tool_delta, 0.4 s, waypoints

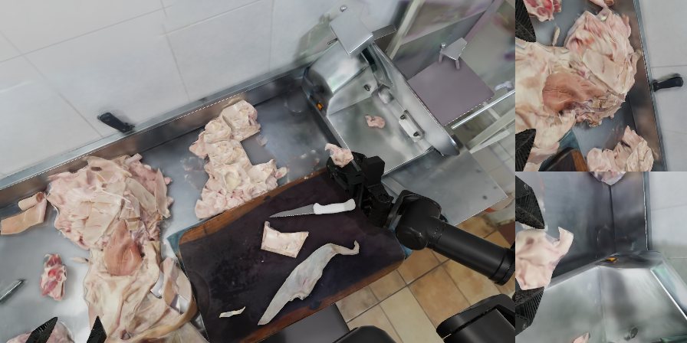R 268 887 418, -22 46 86, 97 0 25, 67. L -417 786 -36, -1 57 82, 100 -2 2, 95. Camera 964, 0 93 38, 100 0 0

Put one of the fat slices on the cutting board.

R443484456489491508460
